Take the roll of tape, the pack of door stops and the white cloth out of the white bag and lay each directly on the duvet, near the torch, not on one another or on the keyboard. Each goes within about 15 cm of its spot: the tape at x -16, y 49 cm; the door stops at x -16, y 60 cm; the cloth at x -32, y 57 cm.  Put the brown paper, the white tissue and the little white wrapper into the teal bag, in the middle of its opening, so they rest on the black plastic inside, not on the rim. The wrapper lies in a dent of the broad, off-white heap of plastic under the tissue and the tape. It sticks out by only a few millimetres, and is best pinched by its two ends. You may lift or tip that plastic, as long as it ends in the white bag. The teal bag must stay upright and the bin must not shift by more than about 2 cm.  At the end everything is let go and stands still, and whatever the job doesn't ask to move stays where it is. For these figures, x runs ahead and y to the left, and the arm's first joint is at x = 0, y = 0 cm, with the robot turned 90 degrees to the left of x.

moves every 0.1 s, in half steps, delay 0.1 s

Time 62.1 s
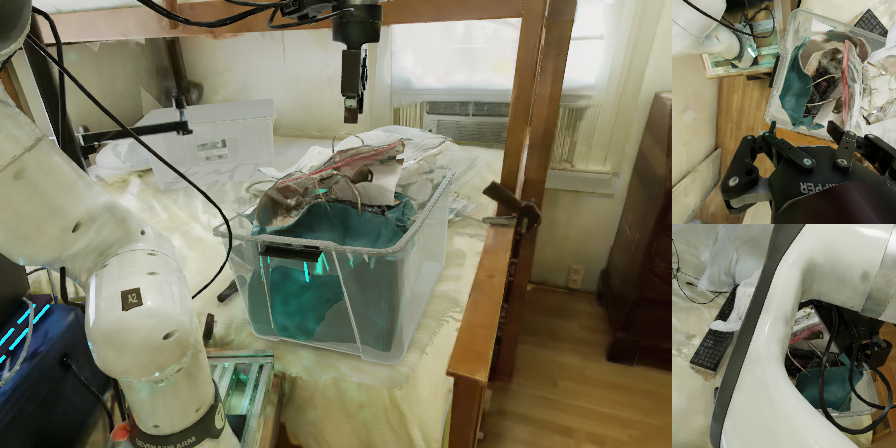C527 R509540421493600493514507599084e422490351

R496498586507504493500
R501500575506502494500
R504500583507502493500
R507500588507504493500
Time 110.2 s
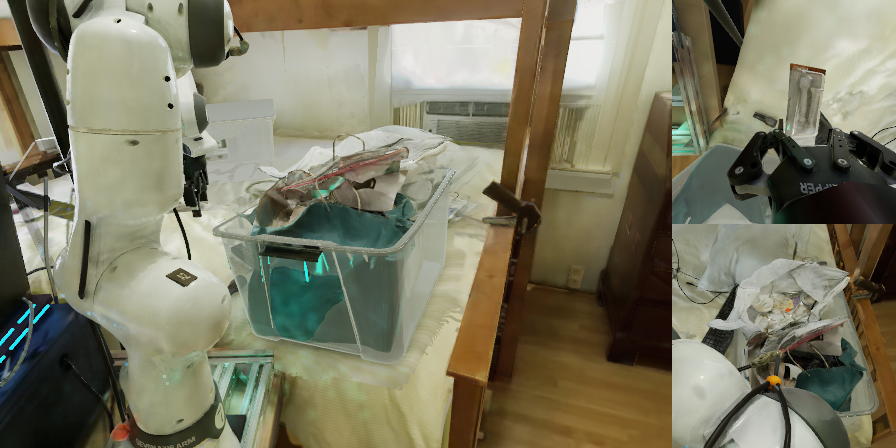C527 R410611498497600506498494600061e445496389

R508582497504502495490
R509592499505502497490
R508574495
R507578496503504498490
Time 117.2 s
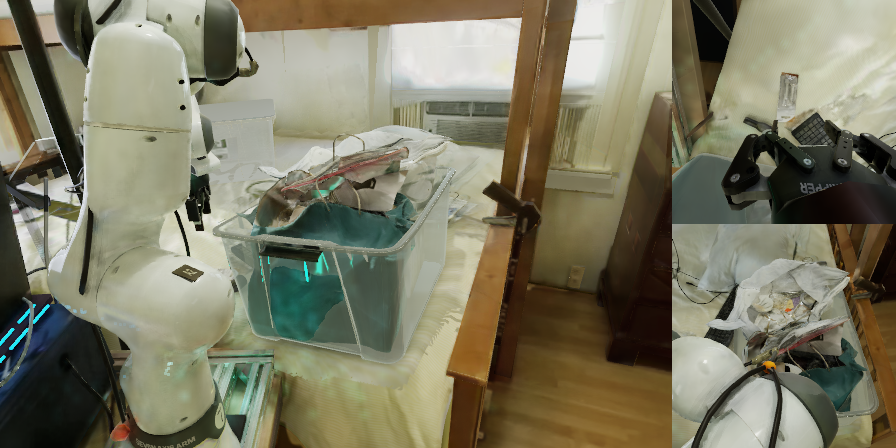C527 R410618500497600509496491599078e446499394

R531344452491486494500
R528342455490486495500
R533342459491486497500
R538344463491486497500
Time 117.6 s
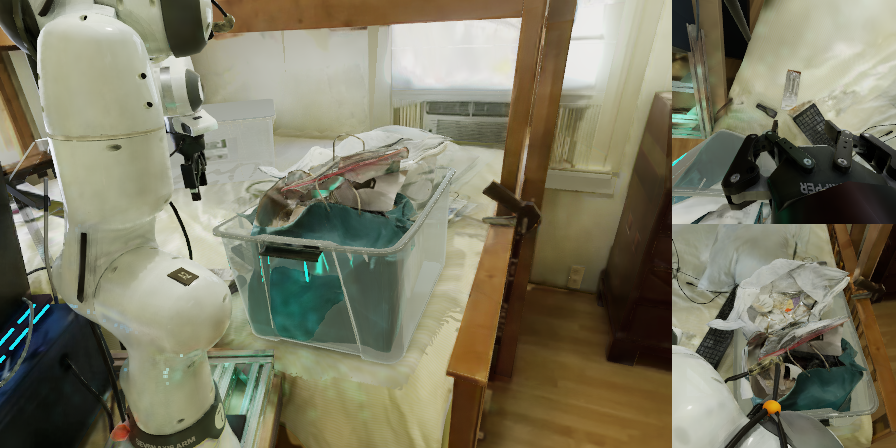C527 R413595496499600506491494599078e440492381

R556356473489480498500
R573366481487476499500
R587402494487472502500
R594434506489470505500
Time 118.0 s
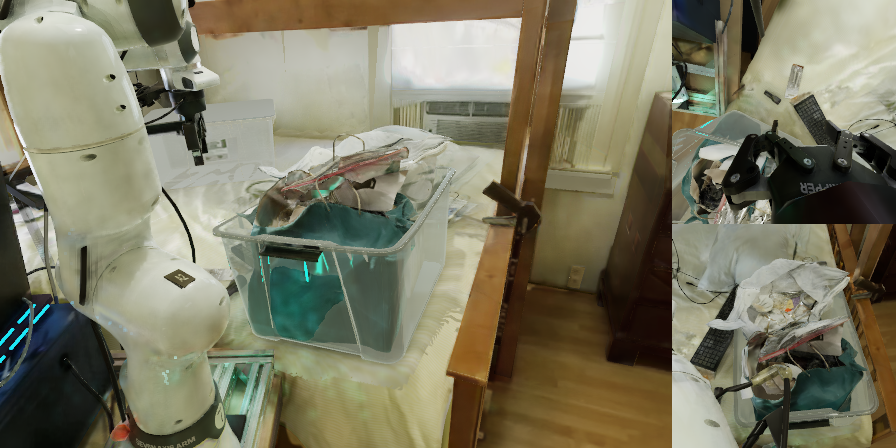C527 R421573494502600503483498599078e437490374

R594458513489468505500
R565480508490476507500
R566490510489476505500
R574496511491474504500
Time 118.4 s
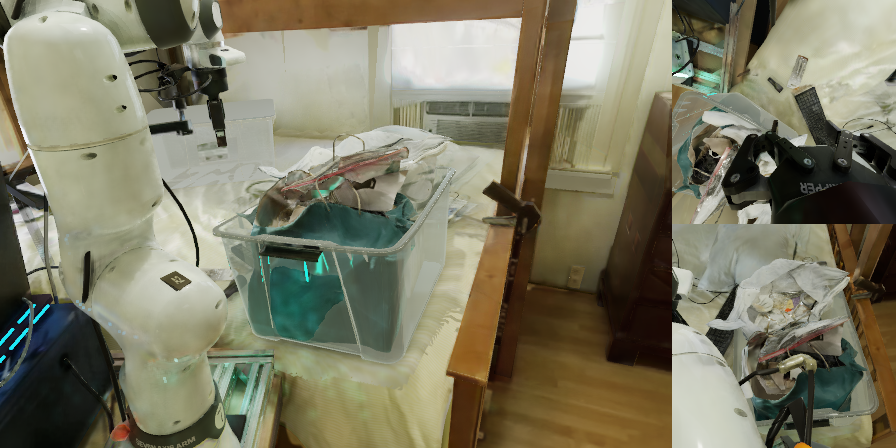C527 R433566496501600500472500596078e440491376

R590494513491470501500
R575496509492476503500
R579496504493478500462
R584496500493476497462
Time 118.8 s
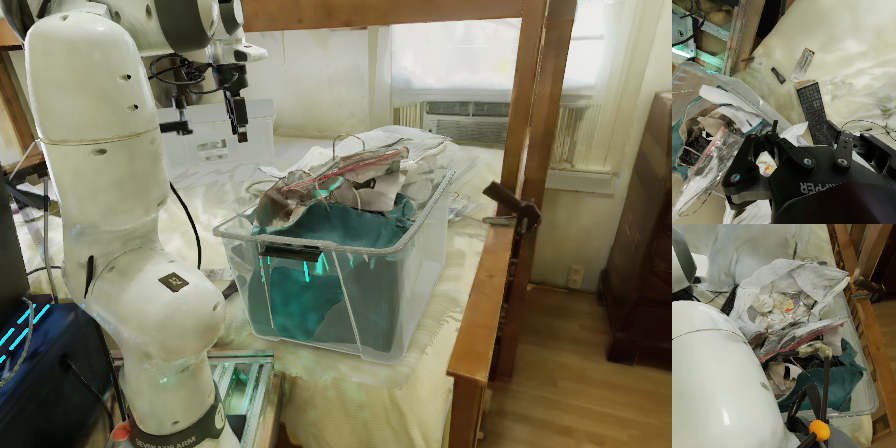C527 R444565499500600498463502593076e444492379

R594494498494474494466
R573494495494478494475
R577496490494478494484
R582498487494476494493
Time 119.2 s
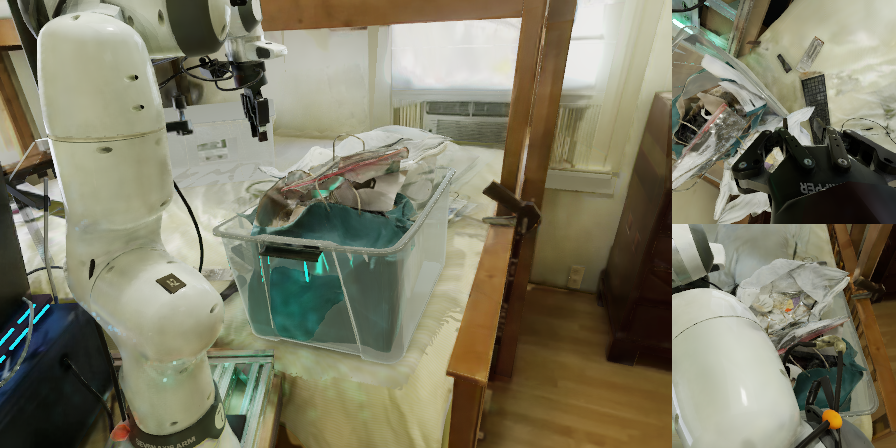C527 R455565500504600498455504589043e447493381

R596498483495474492500
R578498485496480493500
R580500484497480495500
R583500484496478493500
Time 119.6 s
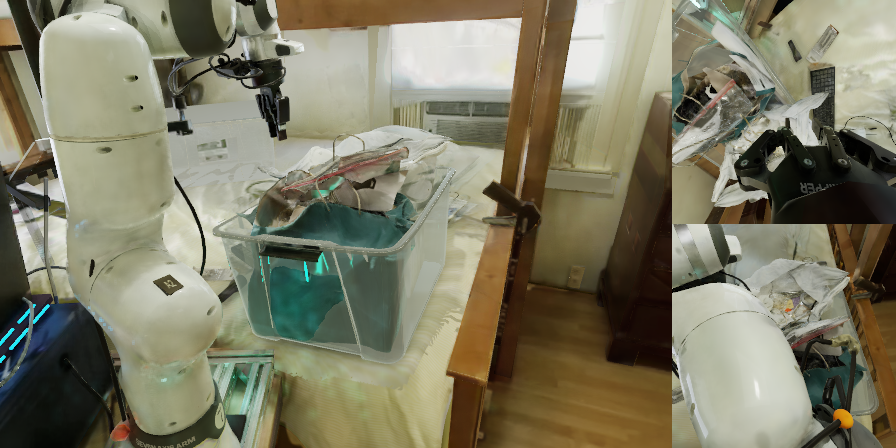C527 R467564499507600497447506585040e449493381

R597500484497474492500
R578500488498480494500
R580502491500478493500
R586504492500476493500
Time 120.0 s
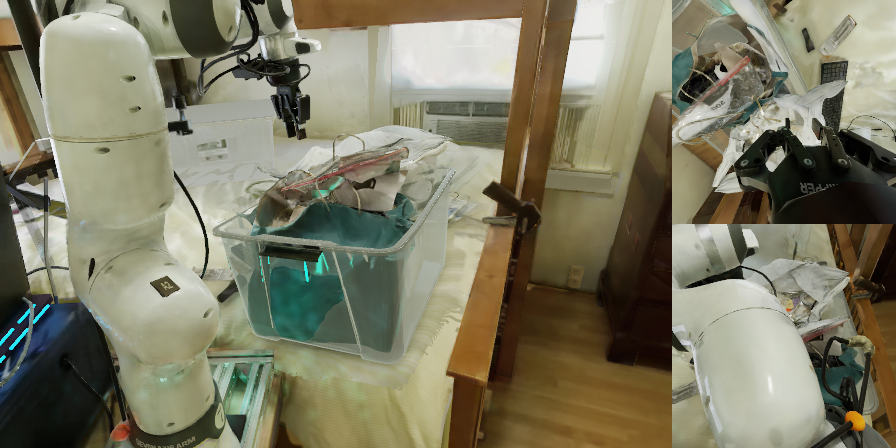C527 R478564497511599497441509580040e450493381

R597508492499474491500
R578510492500480493500
R580516495497480492493
R584518498496480493493
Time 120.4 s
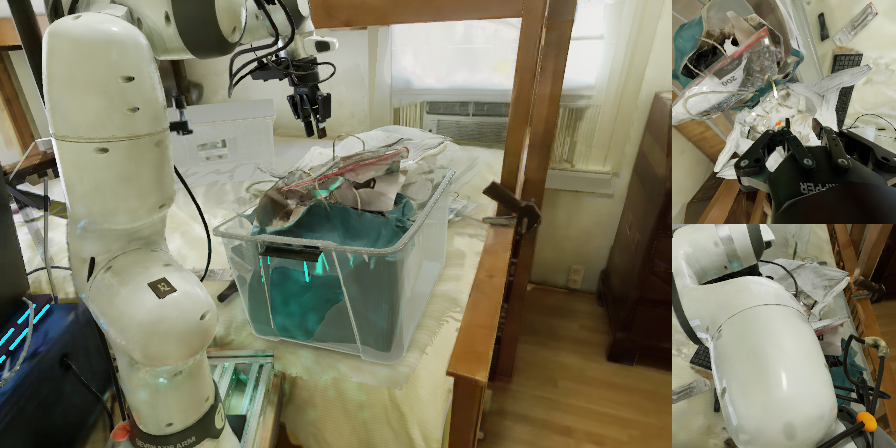C527 R490564497515599498435511575039e452493381

R594522498495480492500
R577516500495484496500
R578520506495486496500
R581524511492484495500
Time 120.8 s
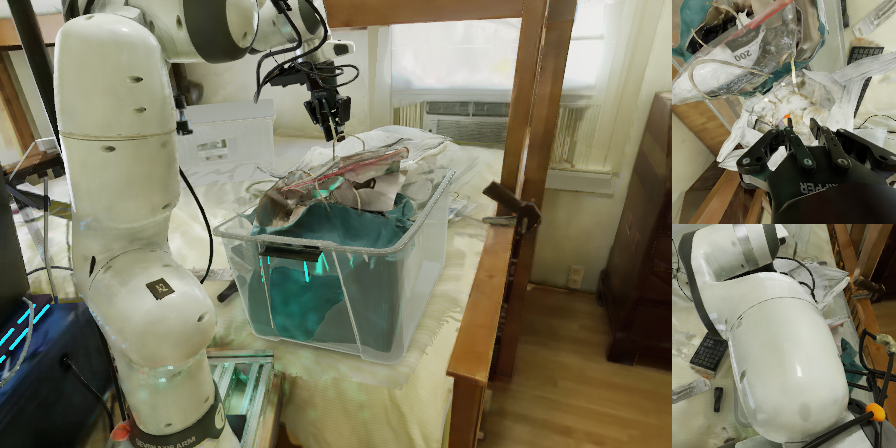C527 R501567496519598497431515571032e456495383

R588528514492484495500
R575524513493486497500
R568524513494488499500
R560518511494488499500
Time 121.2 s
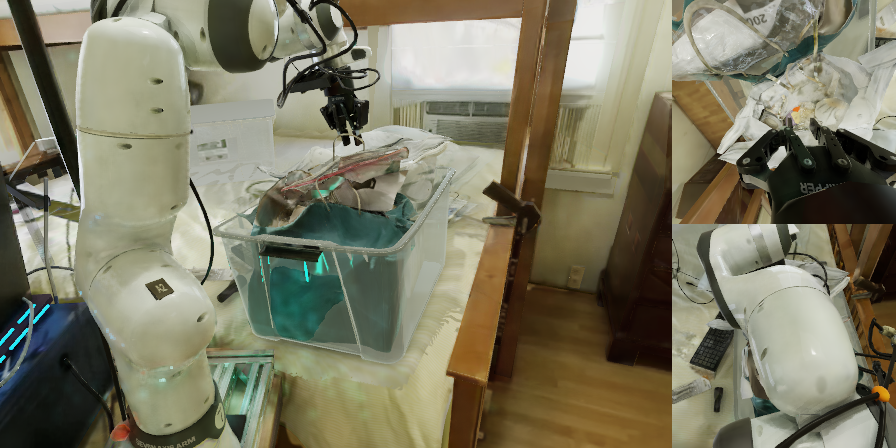C527 R512571497522597495428519567032e460497386

R554516510494490499500
R548512507494490499500
R541510504494490499500
R534508502494492499500
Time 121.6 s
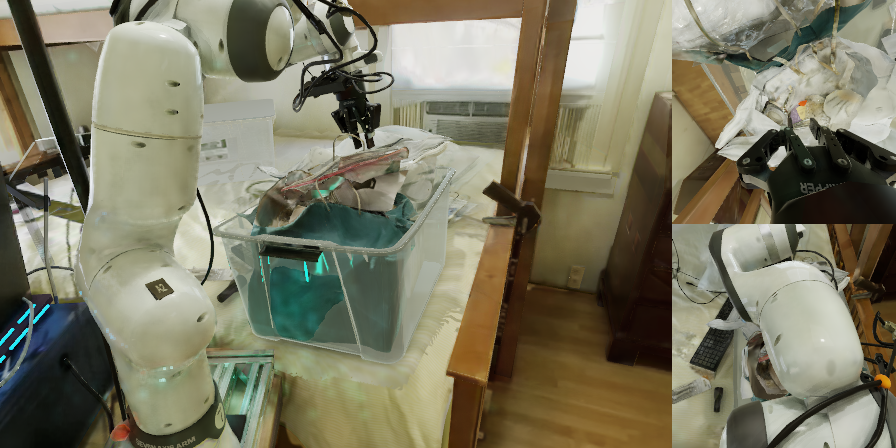C527 R518573499523597494427521565032e464500389

R531506499494492499500
R529506498494492499500
R529506498494492499500
R529506498494492499500
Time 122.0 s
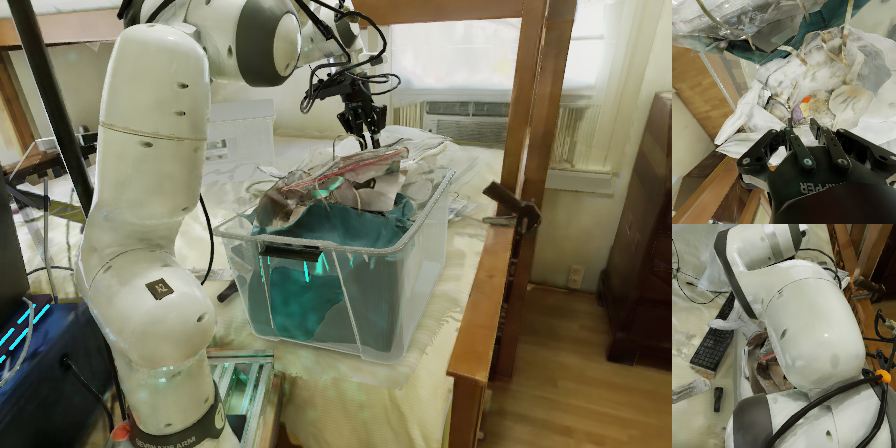C527 R522575500524597494426522564032e466501391

R524504496496494501500
R517504496496494501500
R513500494496494501500
R510500493496494501500
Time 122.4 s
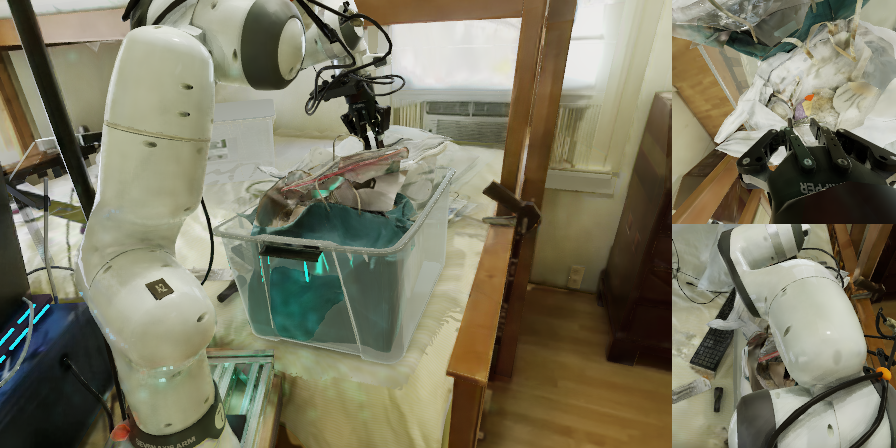C527 R524575501525597494426523564032e467502392

R509498492496494501500
R509498492496494501500
R507500493496496501500
R506500494
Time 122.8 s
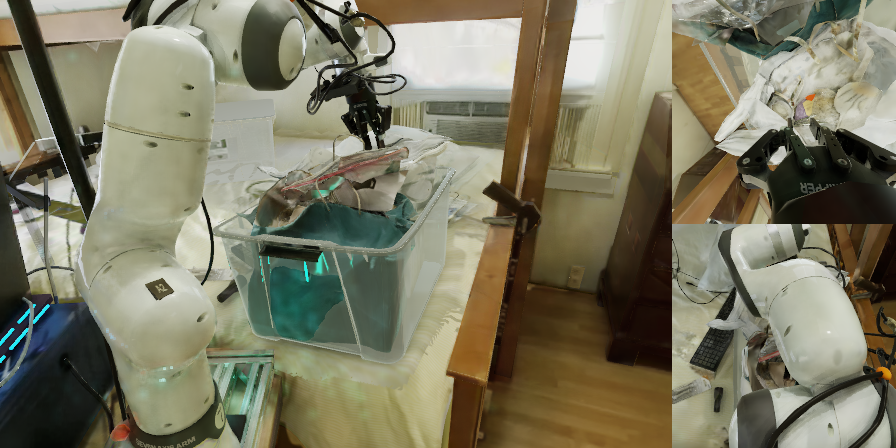C527 R524575500525597494425524562032e467503392

R502500496
R502500499
hold
hold
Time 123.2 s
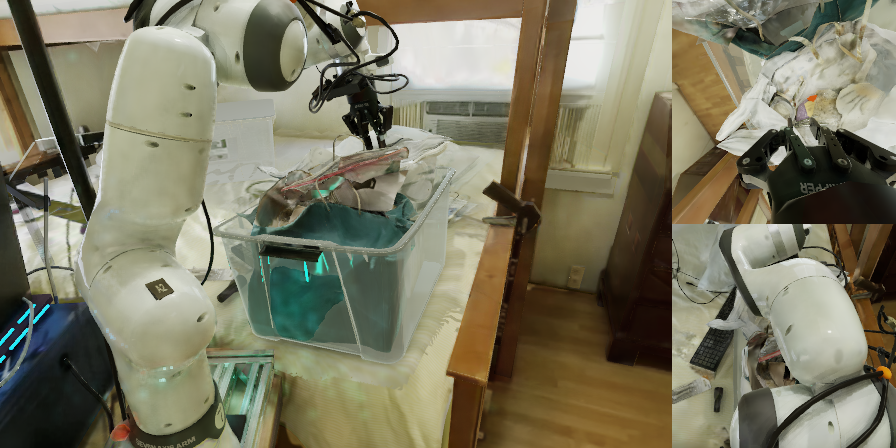C527 R525575500525597492425524561032e468503392

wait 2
R509528496
R520552494
R524566494
R526570495
R522564497
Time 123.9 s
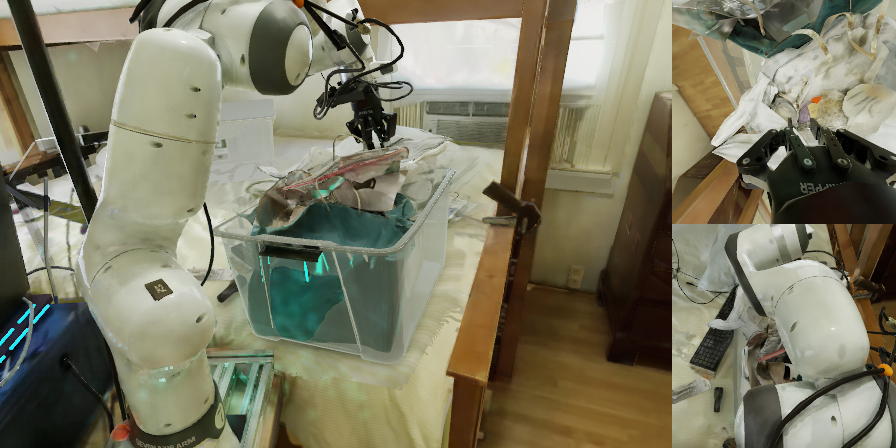C527 R528581499524597491425524561032e470504393

R516552499
R511542498
R506532498
R506528498
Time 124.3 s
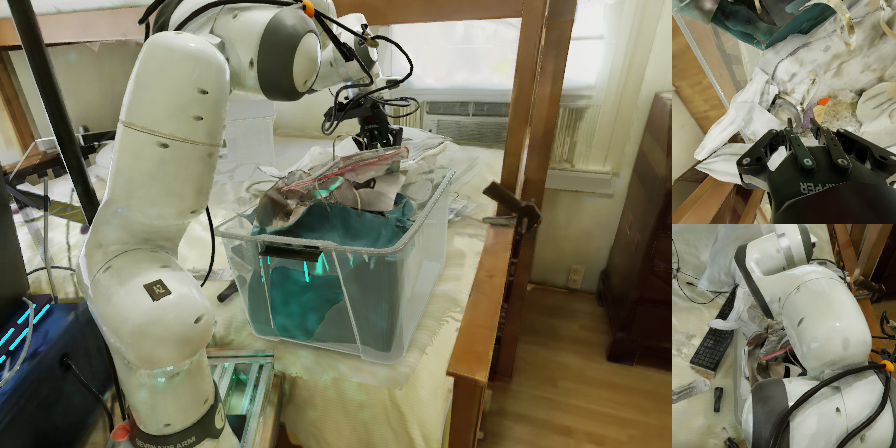C527 R530588499524597491424524561032e472506394

R504524499
R504524499
R503524498
R503524498
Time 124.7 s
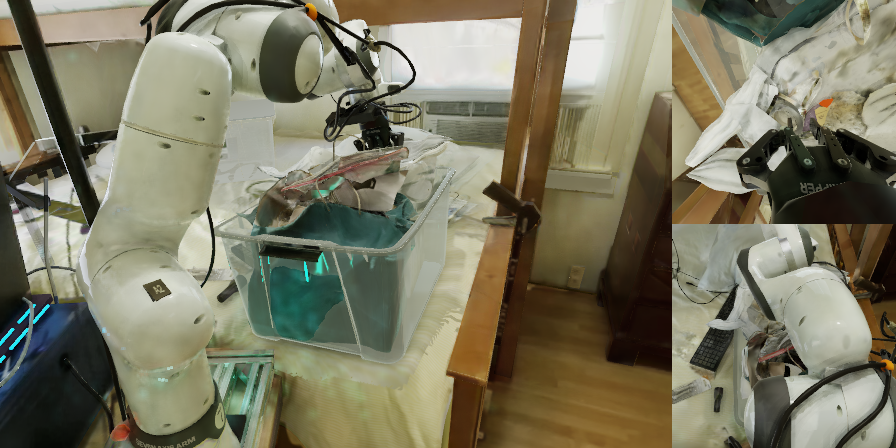C527 R531591498524597491424524560032e473506394

R503520498
R502514499
R500510500
R498506501
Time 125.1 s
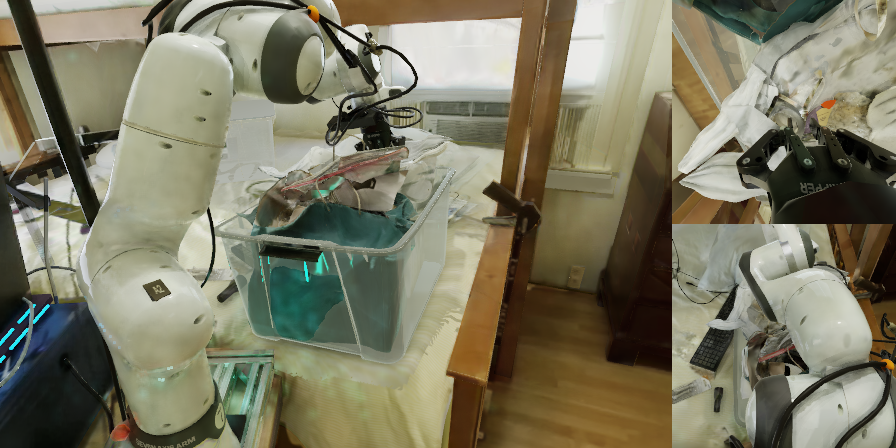C527 R532593498524597491424524560032e473507394

R498506501
R499504498
R499502496
R498500494
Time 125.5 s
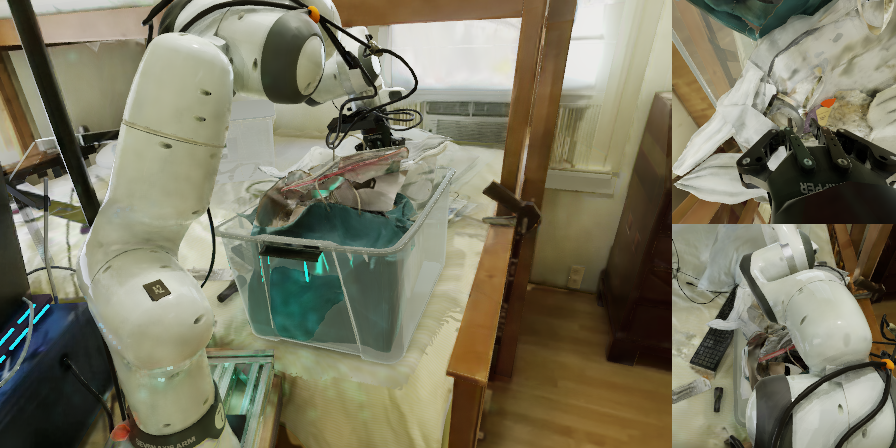C527 R532594499524597492424524560032e473507394

R497498492
R497498492
R497498495
R498498497
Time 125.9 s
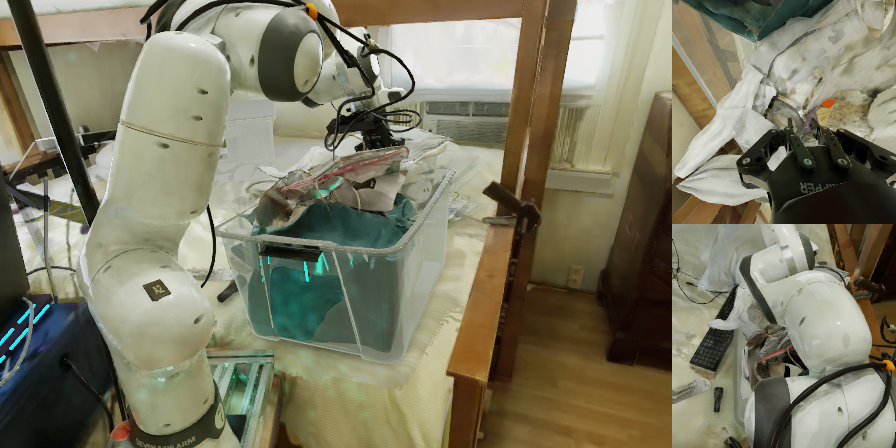C527 R532594498525597493425524561032e472506394

hold
hold
hold
hold
R501498502498500501467
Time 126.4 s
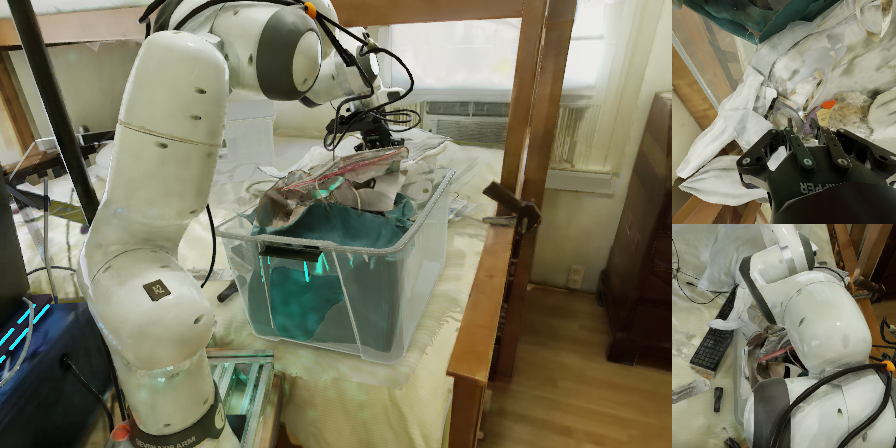C527 R532594498525597493425524561032e472506393

R501498502498500501467
R499500503498500501471
R499502503498498501480
R499502503498498501481
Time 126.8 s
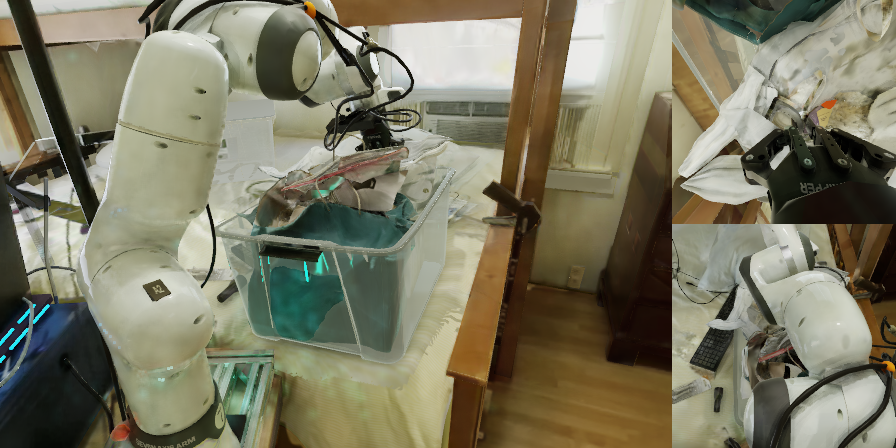C527 R532594498525596493425524561019e472505393

R498502501498498501481
R498502501498498501481
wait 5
R501500504
R501500504
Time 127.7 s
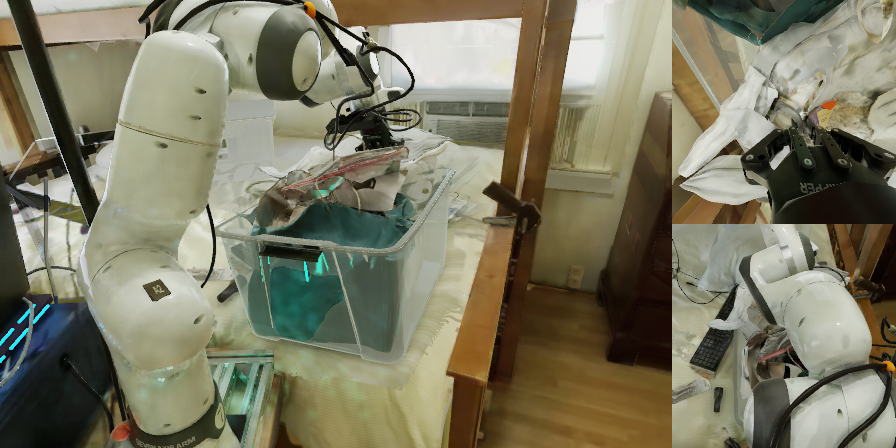C527 R532594498525596492424525561019e472506393

R501500504
hold
hold
hold
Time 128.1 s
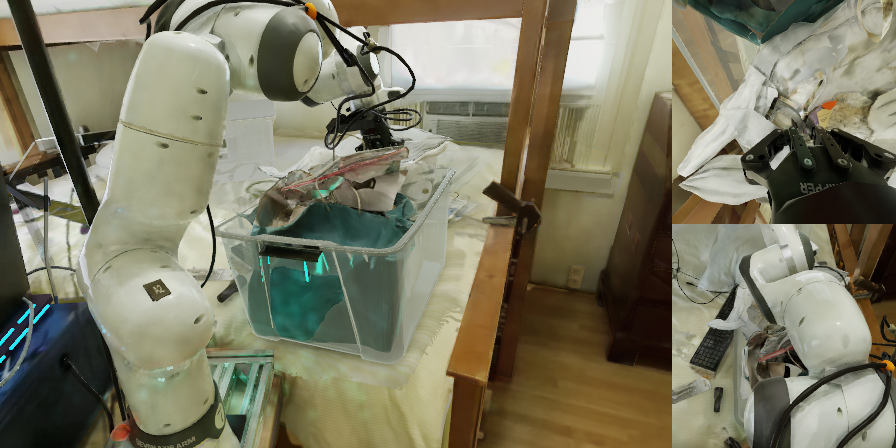C527 R532594498525597492424525560019e472506394

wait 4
R484480505
R467460512
R446432512
R429412508
R416388492
R408372479
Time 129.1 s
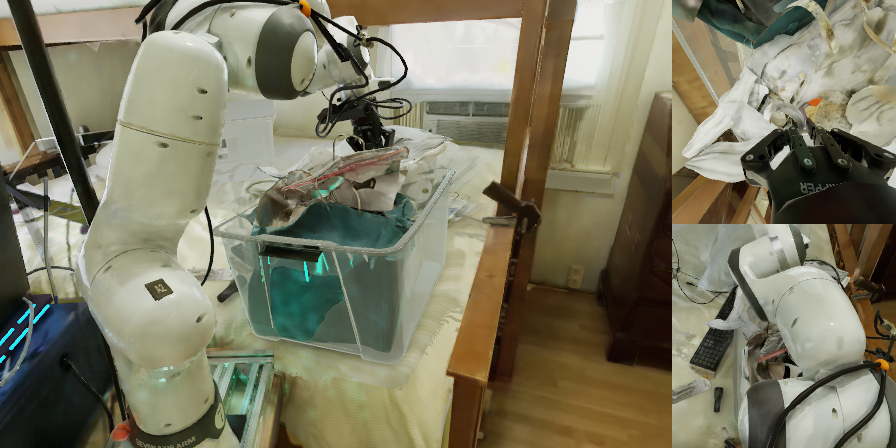C527 R525587501525597492423525559019e470505394

R404388467504492502490
R404412462504476507490
R429448460503476505490
R432472454502470506490
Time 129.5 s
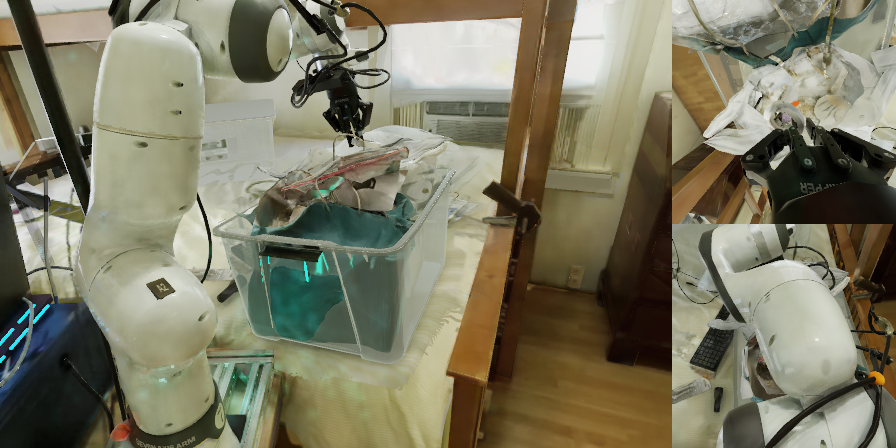C527 R511571502523597496419522554019e463500389

R428482451503466508490
R435488459504470507490
R427486461506466506490
R419484464508464505490
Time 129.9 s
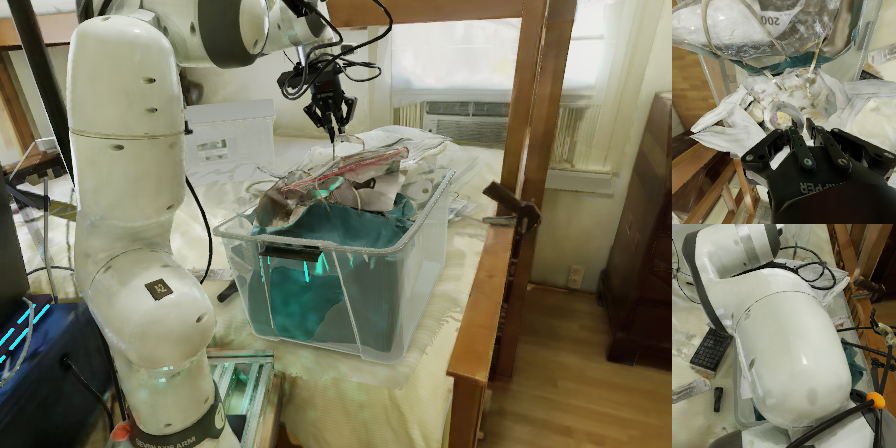C527 R501568499519598499410518539019e457495384

R430486466508468505490
R425488470503470505490
R423490476499472506490
R414494482497472507490
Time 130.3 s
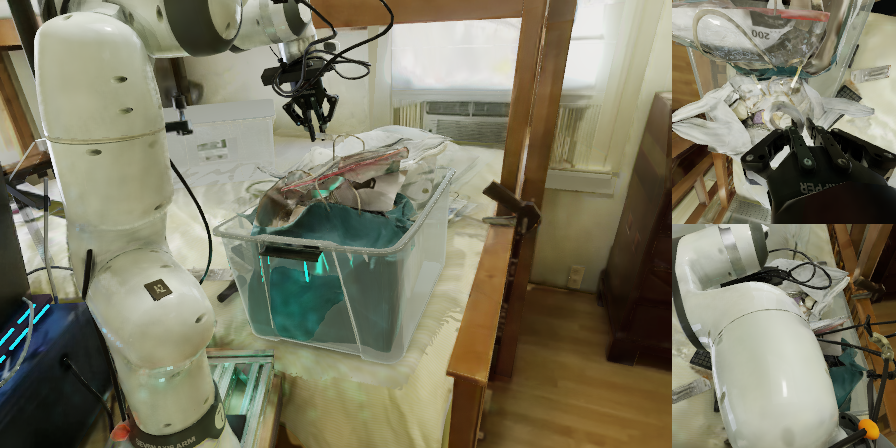C527 R489566497515599503404514523019e451492379

R433496484497480507490
R428496485495480508490
R423496488494478509490
R410494494492474510490
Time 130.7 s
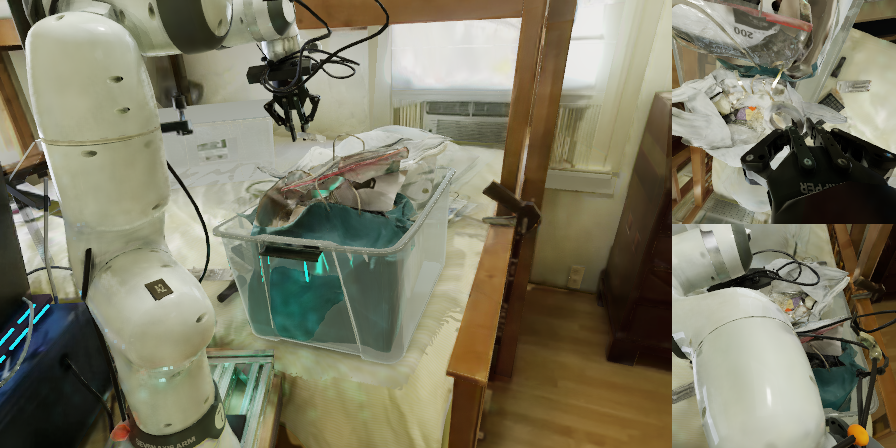C527 R477565498510599503401510510019e448492378

R427492495494480506490
R425490499494478509490
R422492501493476512490
R412494505492474513490
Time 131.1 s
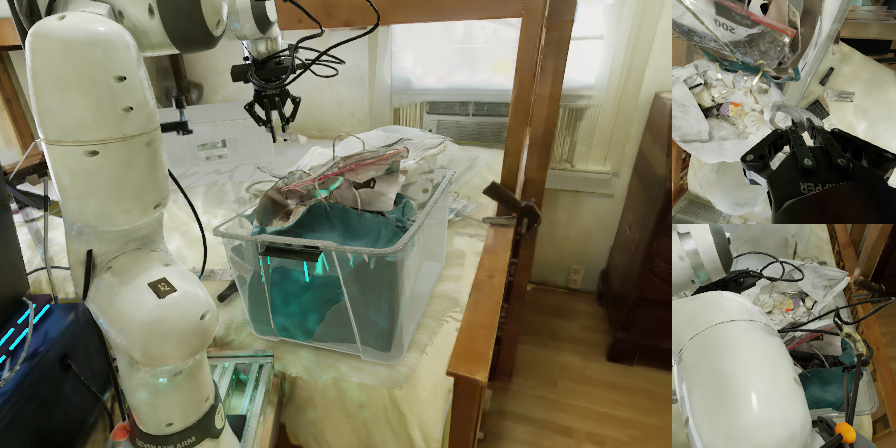C527 R465565498507600500400507497019e447492379

R429496505493480512490
R426498503495480510490
R421498499496478512490
R410498494496474512490
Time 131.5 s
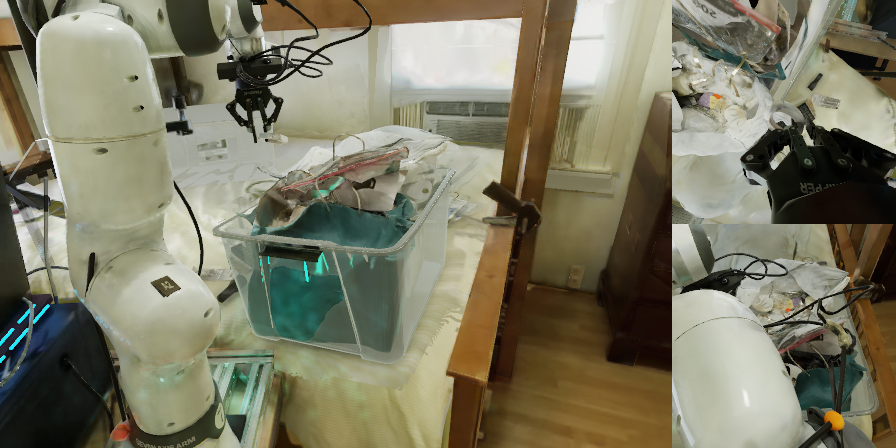C527 R454565498503600497401503484019e447493381

R429496494497480509490
R427498488499482506490
R424500482502482503490
R413504476504480502490
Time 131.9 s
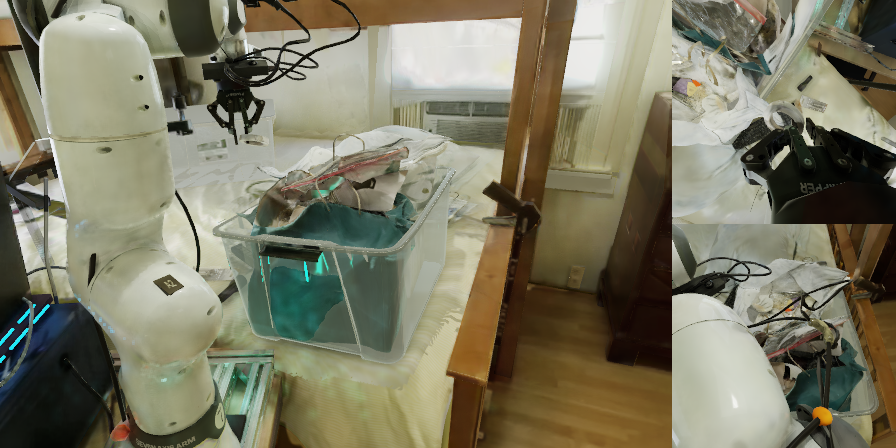C527 R442565498500600496404499473019e445493381

R433504474504486502490
R436516468506486498490
R438524464509484499490
R432534461511480498490
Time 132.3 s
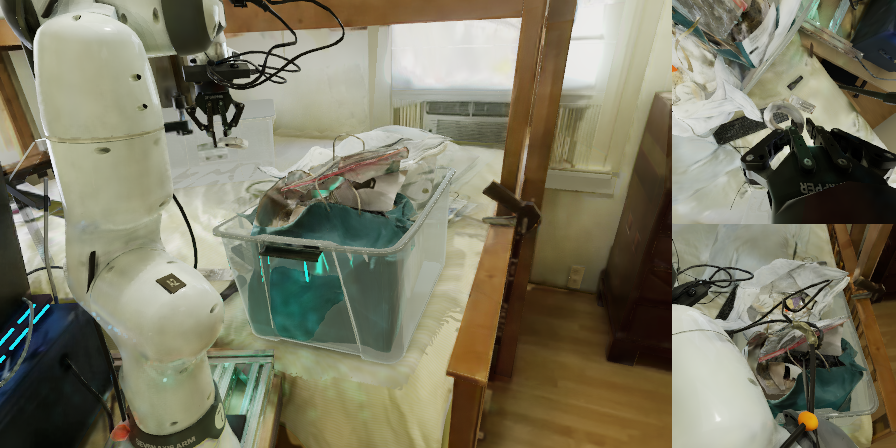C527 R430567496498600496407497463019e443492380

R450528463509486496490
R459542462511488495490
R464556464512488497490
R463570462513488498490
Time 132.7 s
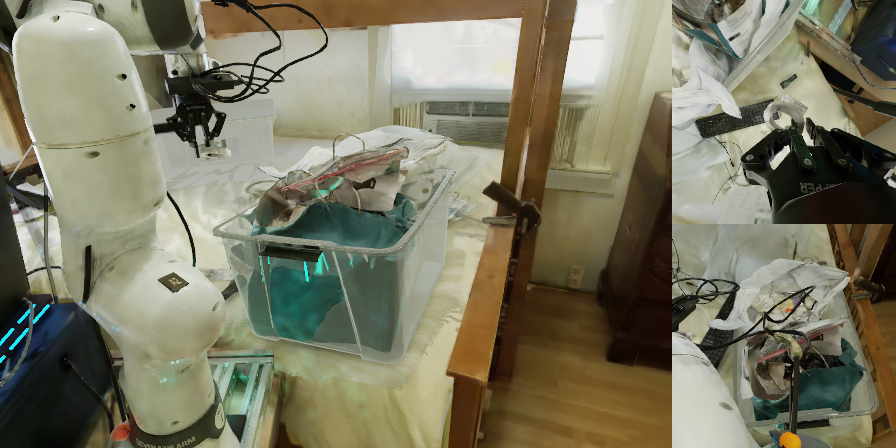C527 R419571492498600498411497454019e438491376

R477558468513492498490
R485564467513494498490
R491570468515494497490
R490582466515492497490
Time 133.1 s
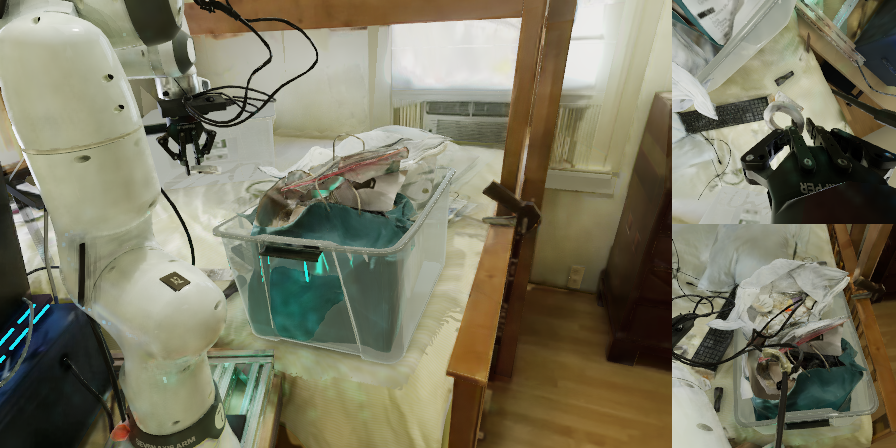C527 R413581489497600501415498448019e435490373

R495566470513494498490
R496570469513494498490
R499572472513494498490
R498582471515494497490
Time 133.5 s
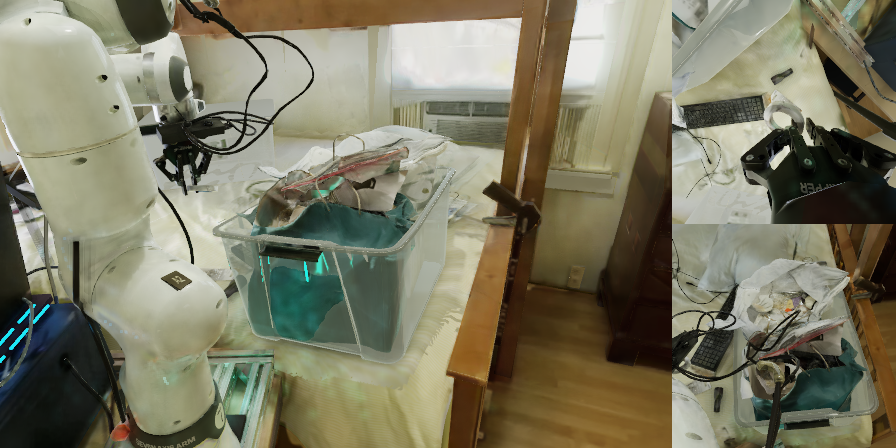C527 R410592486496600505418499443019e434490371

R500566474513496498490
R499570472513496498490
R498574475512494500490
R494586476513494501490
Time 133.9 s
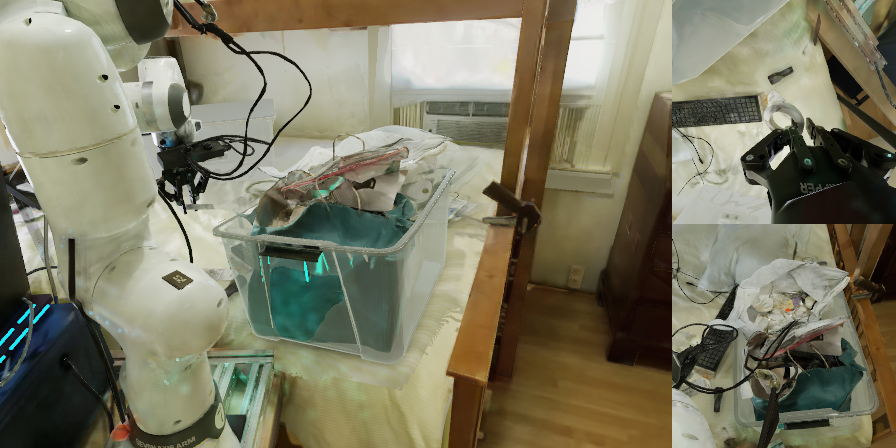C527 R408603483495600509421502439019e433490372

R496570479510496501490
R497576481512494500490
R497578481513492498490
R494588480513492498490
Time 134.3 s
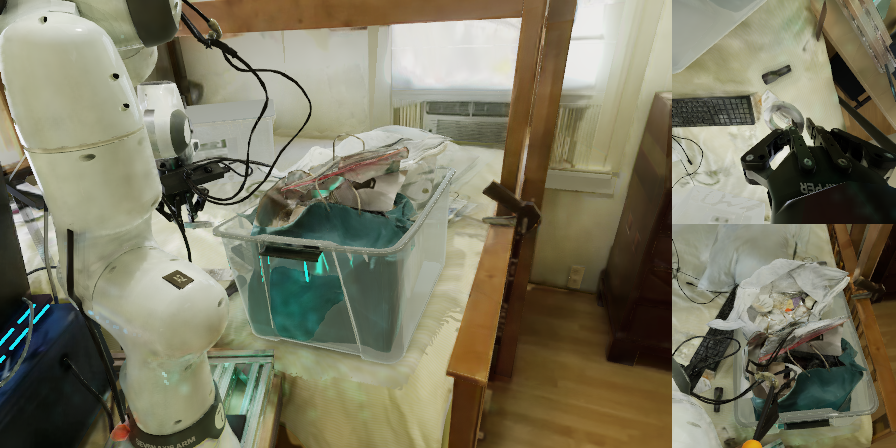C527 R405614480494599512424503436019e435491374

R495572482510496501490
R491576479510498501490
R490578480511498502490
R489588479513496501490
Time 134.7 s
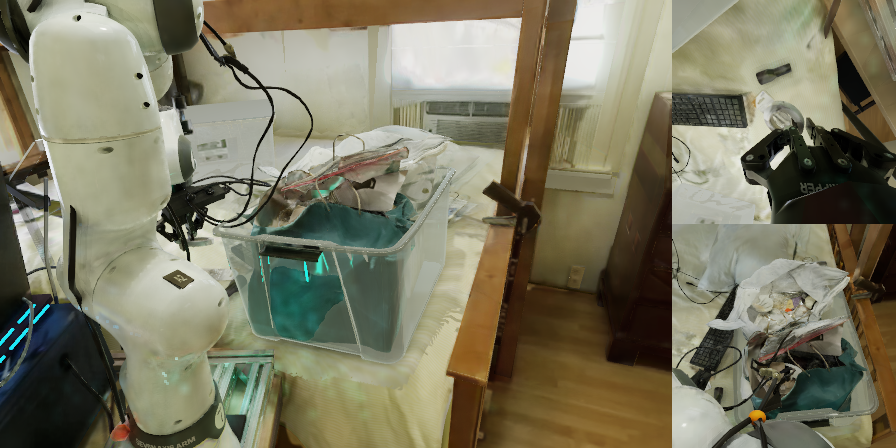C527 R403626478493599515428506431019e439492381

R491572479509498503490
R489576479508498505490
R488576482508498505490
R489576483509498503490
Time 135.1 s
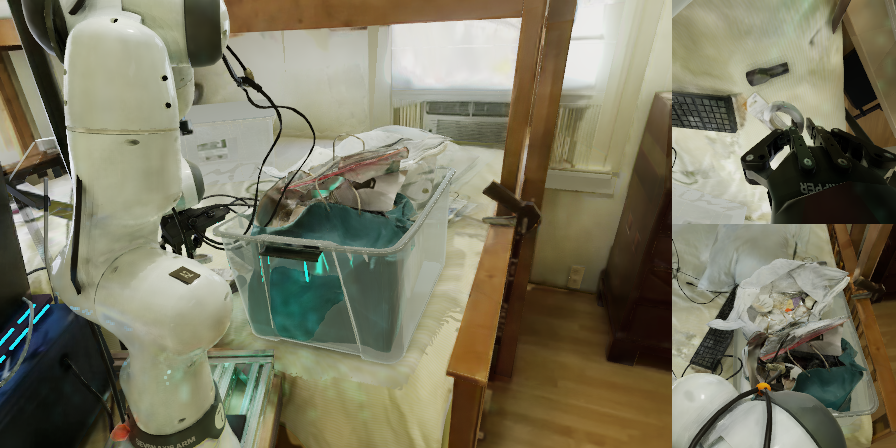C527 R401637476492598519432508427019e444496390

R488564482508500505490
R490554488505502504490
R493542493505506504490
R494532502505506504490
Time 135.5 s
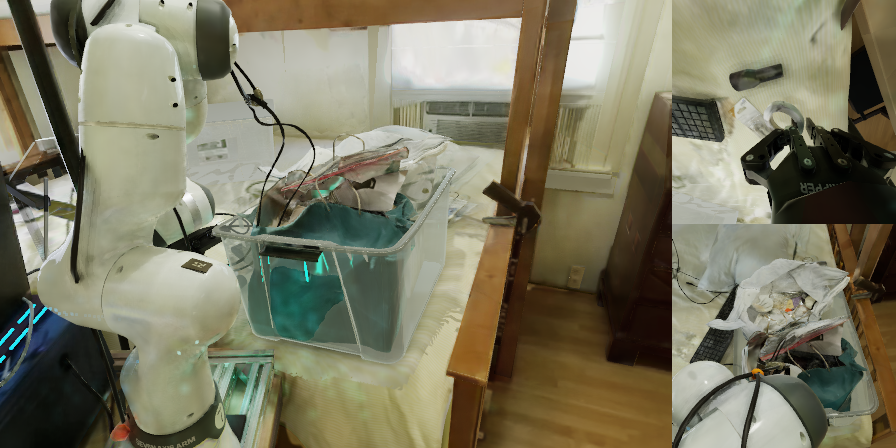C527 R400649473491598520434509425019e444501398

R495518503505506504490
R495514503504506502490
R498510504504506502490
R498510504504506502490
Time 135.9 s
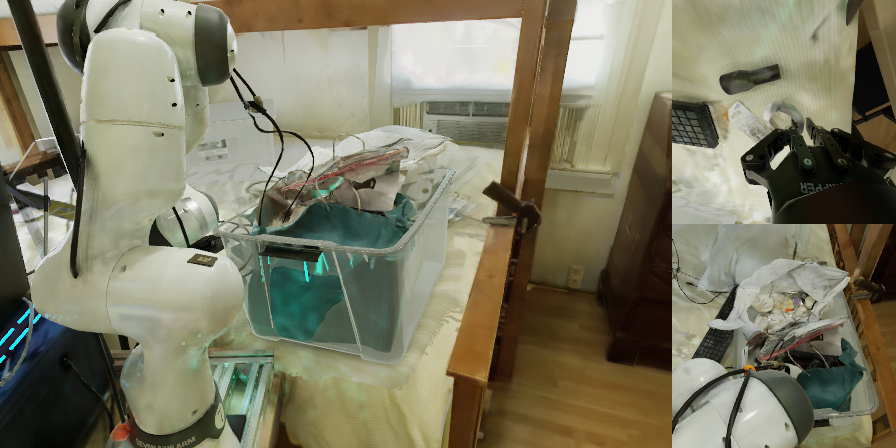C527 R399653473491598520434510425019e442503402

R497510502505506504490
R497512502503506505490
R496512501503506505490
R497508502503506505490
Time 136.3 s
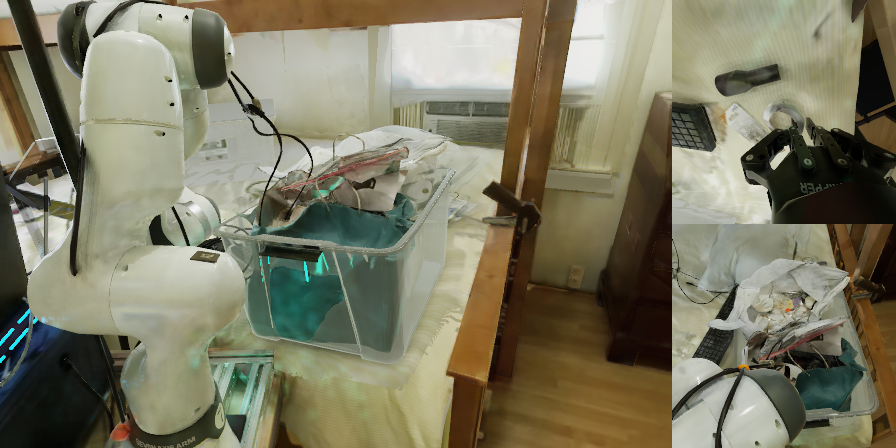C527 R399656473491597521434510425019e440505404

R497502502503506505490
R498496501503506505490
R498492501503506505490
R497490499505506504490
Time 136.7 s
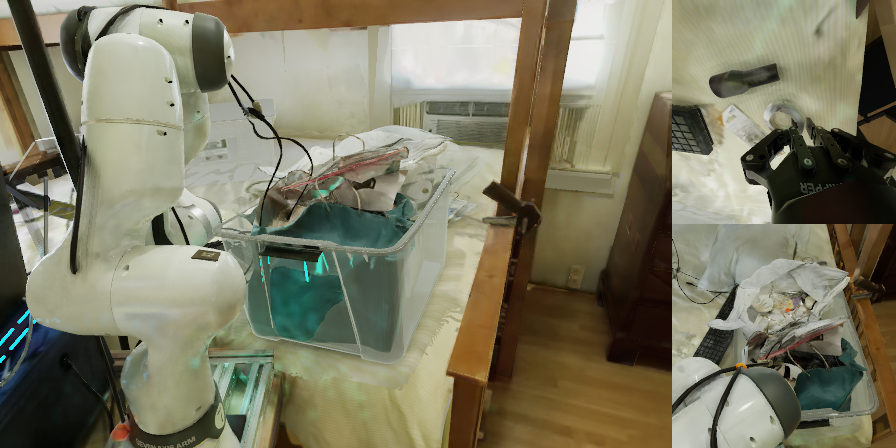C527 R399658473491597521434510425019e440506406

R497490499505506504490
R499490498502506503490
R501490497
R502492496
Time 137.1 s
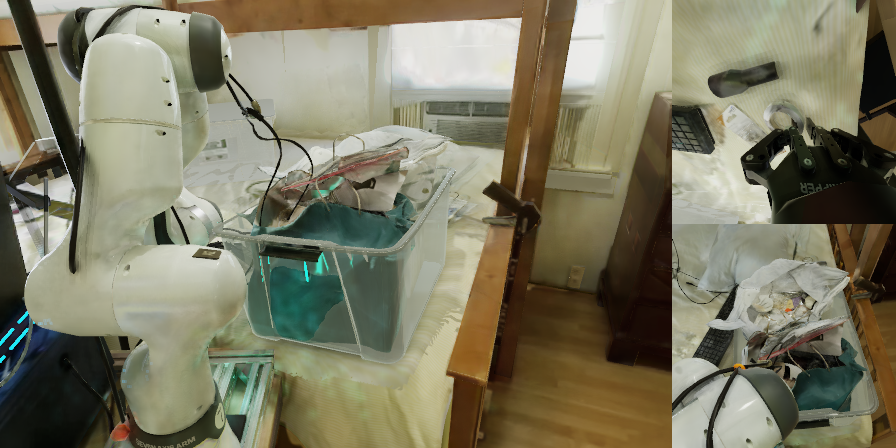C527 R398658474490597522433510427019e439506406

R504492495
R504492495
R504494495
R504494495
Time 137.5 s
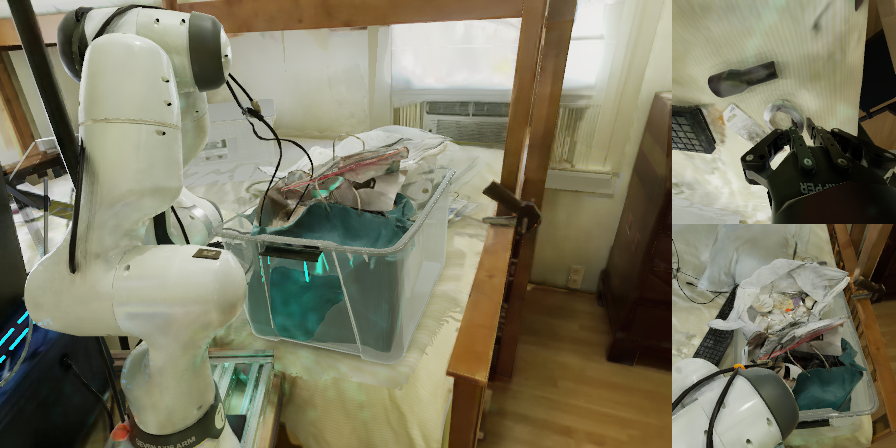C527 R398657474490597523432510427019e439506406

R504496495
R502498496
hold
hold
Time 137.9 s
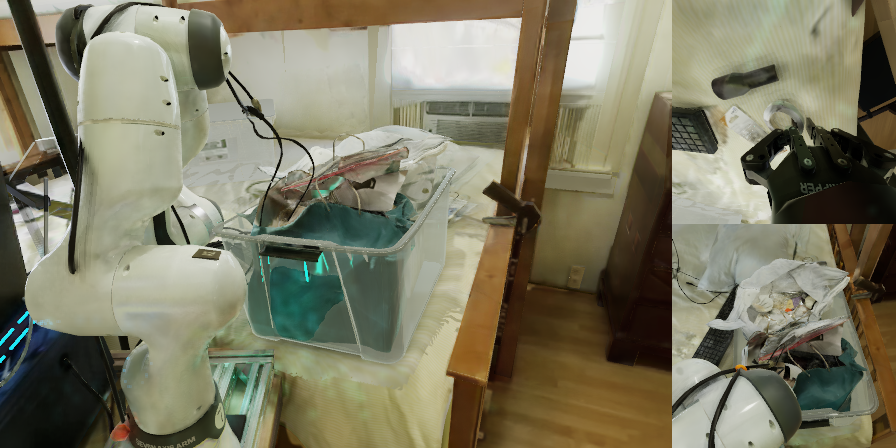C527 R399657473490597523431510428019e439505405

hold
hold
hold
hold
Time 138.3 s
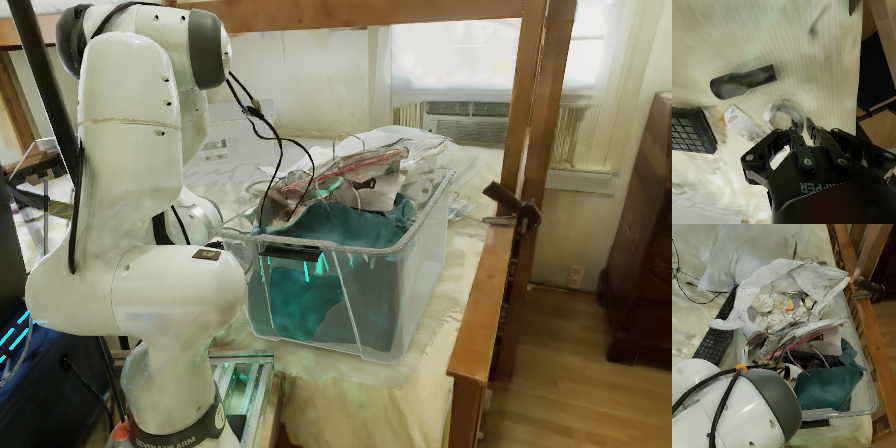C527 R399656473490597522431509428019e439505405

hold
R501502502501498497514
R500502500499498498514
R500502500499498498514
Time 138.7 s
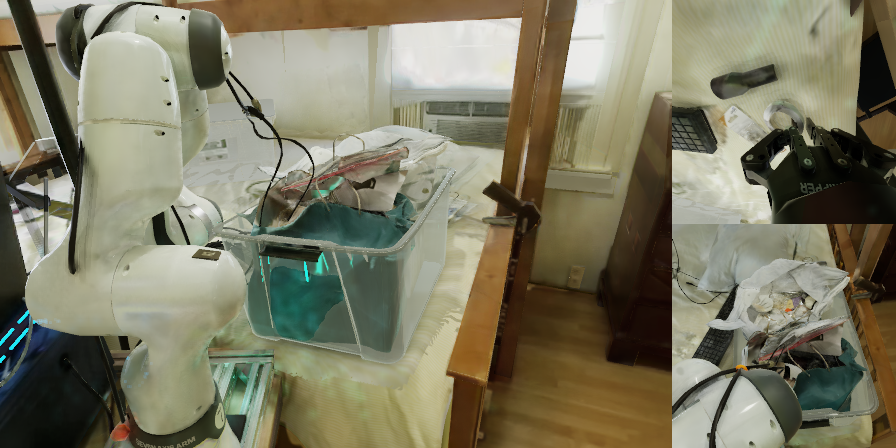C527 R399656473490597522432509428022e439505405

R500502500499500498507
hold
hold
hold
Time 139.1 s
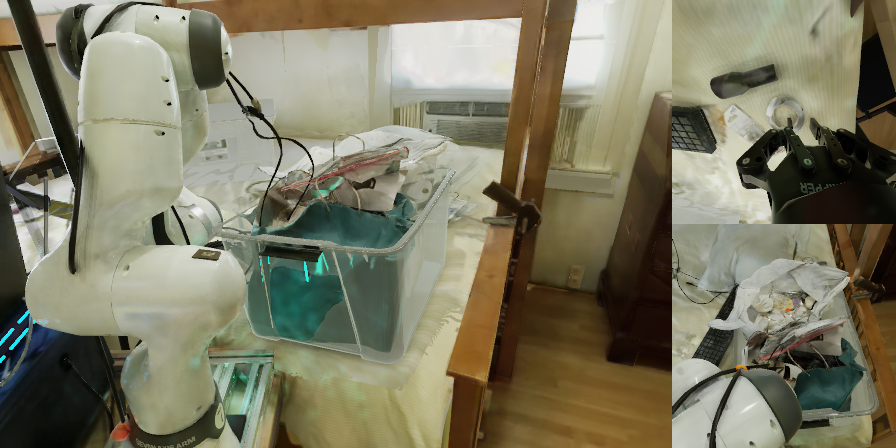C527 R399656473490597522432510427033e439505405

hold
hold
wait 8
R503456498
R508410495
